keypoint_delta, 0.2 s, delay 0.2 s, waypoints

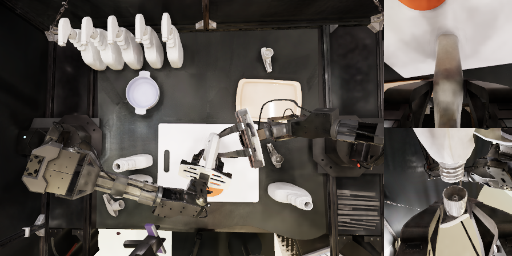R 17 591 -10, -96 -13 -26, 27 -1 -96, 30. L 6 759 -34, 14 84 52, -97 1 26, 38. Camera 856, -7 100 7, 100 7 0

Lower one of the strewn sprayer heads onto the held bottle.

R500507499507498477490498534 L501500501536501489462502509
